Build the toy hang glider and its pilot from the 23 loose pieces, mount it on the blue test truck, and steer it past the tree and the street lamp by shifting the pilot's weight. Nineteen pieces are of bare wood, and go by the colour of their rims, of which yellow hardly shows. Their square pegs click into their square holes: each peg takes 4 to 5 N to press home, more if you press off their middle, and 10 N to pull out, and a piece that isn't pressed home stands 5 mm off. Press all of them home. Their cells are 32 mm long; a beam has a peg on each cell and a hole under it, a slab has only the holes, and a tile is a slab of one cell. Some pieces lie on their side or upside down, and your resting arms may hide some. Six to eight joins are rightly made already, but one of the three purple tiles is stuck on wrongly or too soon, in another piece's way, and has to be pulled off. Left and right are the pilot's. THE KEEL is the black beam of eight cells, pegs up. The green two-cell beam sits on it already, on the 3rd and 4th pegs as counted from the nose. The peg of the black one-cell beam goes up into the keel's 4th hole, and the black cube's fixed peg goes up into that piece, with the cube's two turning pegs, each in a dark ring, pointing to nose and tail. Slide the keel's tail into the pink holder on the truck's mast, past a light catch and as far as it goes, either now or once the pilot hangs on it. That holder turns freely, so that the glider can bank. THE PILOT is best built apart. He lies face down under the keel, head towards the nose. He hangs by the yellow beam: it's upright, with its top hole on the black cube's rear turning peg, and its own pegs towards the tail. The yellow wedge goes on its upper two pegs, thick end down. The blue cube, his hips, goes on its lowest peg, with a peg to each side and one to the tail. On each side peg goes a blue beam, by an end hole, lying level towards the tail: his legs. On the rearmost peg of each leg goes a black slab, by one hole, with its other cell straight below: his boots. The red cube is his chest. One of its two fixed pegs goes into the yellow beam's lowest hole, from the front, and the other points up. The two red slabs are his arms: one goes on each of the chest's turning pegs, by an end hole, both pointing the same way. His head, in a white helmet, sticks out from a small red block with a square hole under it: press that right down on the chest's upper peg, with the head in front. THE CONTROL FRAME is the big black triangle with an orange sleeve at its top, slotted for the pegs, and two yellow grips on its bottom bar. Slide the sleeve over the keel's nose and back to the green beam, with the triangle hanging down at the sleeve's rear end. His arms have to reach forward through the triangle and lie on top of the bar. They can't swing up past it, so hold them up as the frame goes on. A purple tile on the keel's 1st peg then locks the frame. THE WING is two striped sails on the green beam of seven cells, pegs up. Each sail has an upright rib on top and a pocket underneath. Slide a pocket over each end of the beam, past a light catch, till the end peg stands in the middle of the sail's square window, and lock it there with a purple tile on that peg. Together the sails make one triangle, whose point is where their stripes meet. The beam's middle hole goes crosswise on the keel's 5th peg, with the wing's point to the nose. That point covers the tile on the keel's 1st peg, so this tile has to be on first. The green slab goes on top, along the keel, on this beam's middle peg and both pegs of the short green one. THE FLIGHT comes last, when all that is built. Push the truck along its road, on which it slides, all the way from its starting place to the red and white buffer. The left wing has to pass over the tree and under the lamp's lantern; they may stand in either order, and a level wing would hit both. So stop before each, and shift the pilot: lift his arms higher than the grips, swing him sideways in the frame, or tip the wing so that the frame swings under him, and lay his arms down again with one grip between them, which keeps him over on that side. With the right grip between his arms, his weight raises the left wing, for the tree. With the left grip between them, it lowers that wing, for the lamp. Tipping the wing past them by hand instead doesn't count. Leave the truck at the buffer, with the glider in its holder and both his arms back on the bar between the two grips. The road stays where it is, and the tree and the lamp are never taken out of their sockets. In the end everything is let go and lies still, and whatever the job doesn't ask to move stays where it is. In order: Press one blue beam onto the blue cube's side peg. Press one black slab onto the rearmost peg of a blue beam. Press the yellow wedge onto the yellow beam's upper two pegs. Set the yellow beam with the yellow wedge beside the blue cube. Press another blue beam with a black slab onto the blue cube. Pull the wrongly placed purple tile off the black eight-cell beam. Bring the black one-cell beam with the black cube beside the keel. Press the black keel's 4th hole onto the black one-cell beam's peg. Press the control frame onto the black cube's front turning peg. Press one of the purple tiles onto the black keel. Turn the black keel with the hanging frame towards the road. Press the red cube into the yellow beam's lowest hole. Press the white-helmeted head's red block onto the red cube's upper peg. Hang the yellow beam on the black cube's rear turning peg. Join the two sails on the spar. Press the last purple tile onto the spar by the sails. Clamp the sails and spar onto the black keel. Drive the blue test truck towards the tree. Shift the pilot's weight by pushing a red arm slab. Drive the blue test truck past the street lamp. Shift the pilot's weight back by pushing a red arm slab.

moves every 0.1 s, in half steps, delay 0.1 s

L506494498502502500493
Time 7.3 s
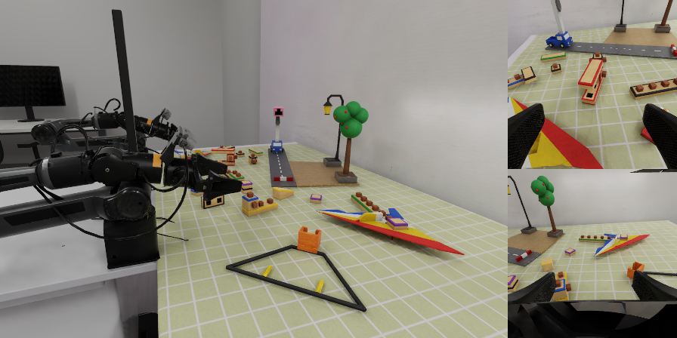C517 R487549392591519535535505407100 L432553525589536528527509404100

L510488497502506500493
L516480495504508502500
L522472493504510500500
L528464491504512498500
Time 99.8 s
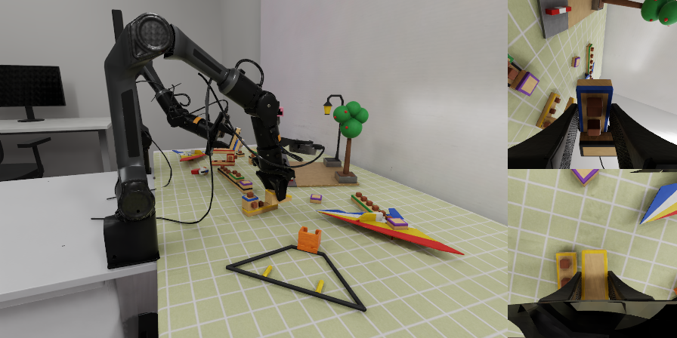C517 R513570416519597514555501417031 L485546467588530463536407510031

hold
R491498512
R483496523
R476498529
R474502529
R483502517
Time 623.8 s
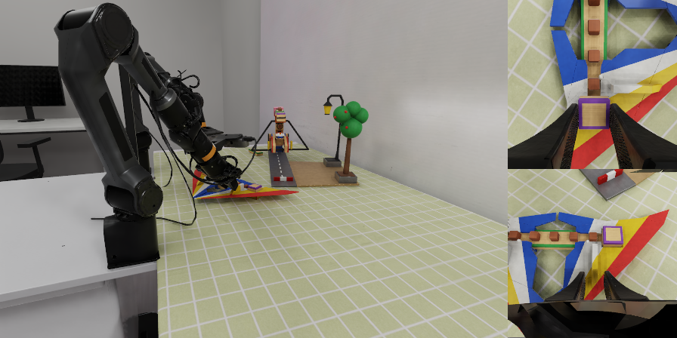C517 R482571438539576552583496444024 L461571474523596486442502418031

R524480497510516501500 L500502502
R524480497508516498500
R526480495508518498500
R526480495508516500500
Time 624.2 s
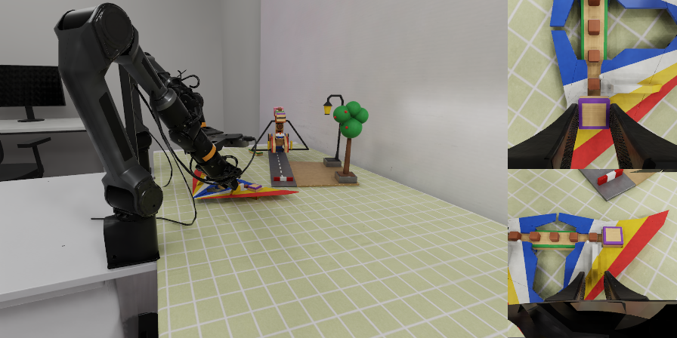C517 R482571438539576552583496444024 L461571474523596486442502418031

R524482495508518500500
R524480497510516501500
R524480497510518501500
R524480497510518501500
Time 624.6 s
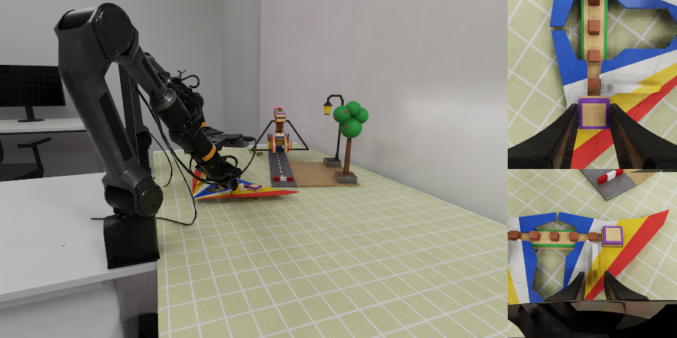C517 R482571438539576552583496444024 L461571474523596486442502418031

R524480497508516500500
R526480495508516500500
R526480497508516498500
R524480499510516499500
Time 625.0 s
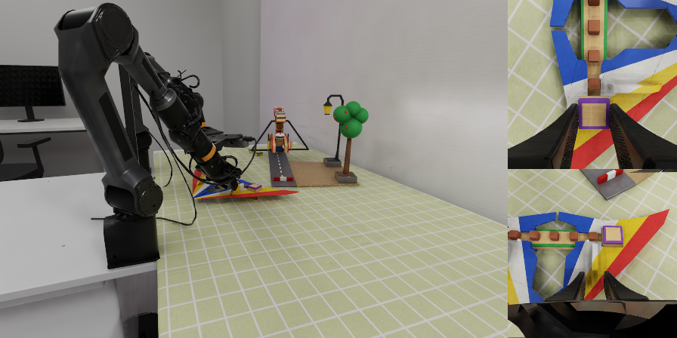C517 R482571438539576552583496444024 L461571474523596486442502419031

R526480497510516501500
R526480497510516501500
R522482497508516500500
R524482495508516498500
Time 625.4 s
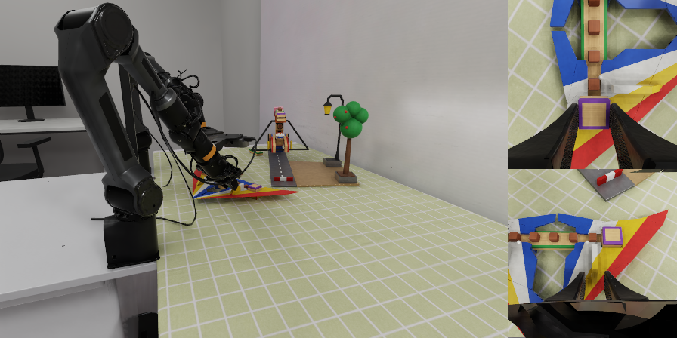C517 R482571438539576552582497443024 L461571474523596486442502419031

R524480495508516498500
R524482495508516500500
R524482495508516500500
R524482495508516500500
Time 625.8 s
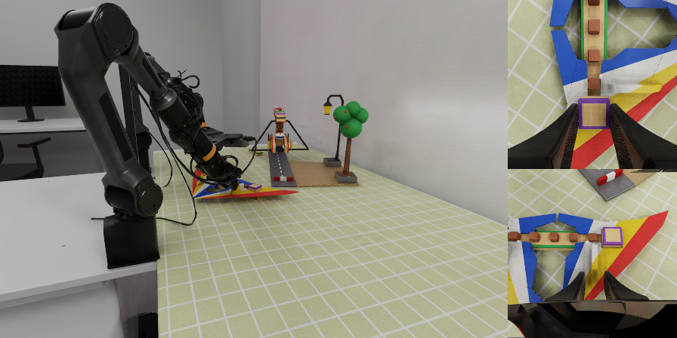C517 R482571438539576552583496444024 L461571474523596486442502419031

R522482497510516501500
R522482497510516501500
R522482497510518501500
R522482495508516500500
